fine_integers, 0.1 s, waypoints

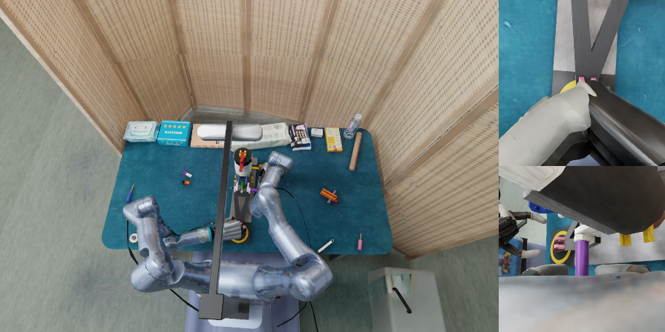R 428 -68 133, -57 53 -63, 73 -3 -68, 29, tips -10 101 119, -23 123 145, -29 85 92, -45 83 82, -60 78 70. L 244 34 78, 39 -15 -91, 1 -99 16, 70, tips 0 81 130, 14 139 146, 19 65 66, 34 65 59, 50 71 53. Camera -83 -48 1322, 46 2 -89, 5 -100 0
42811,-6810,13273,-17857,-13914,1713,2902,-981,10147,11895,-2274,12251,14531,-2946,8481,9196,-4501,8280,8207,-6004,7812,7026,24397,3362,7831,29243,591,5882,7038,-14,8087,13008,1366,13943,14644,1866,6512,6616,3380,6538,5912,4996,7122,5330

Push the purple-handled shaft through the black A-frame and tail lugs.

42888,-7154,13311,-17908,-13797,1787,3615,-970,10177,11841,-2275,12182,14512,-2946,8481,9196,-4501,8280,8206,-6006,7812,7031,23903,4135,6466,29068,719,5795,7464,-15,8089,13007,1386,13809,14645,1864,6514,6609,3379,6538,5912,4990,7126,5315
